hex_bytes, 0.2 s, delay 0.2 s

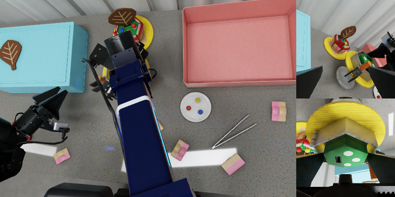R -205 590 171, -45 84 30, -55 1 -83, 82. L -382 549 105, 55 31 77, 72 -64 -27, 83. Camera 726, -20 97 14, 98 21 0

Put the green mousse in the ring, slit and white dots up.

7DA80078280281581F000800800800800800800002
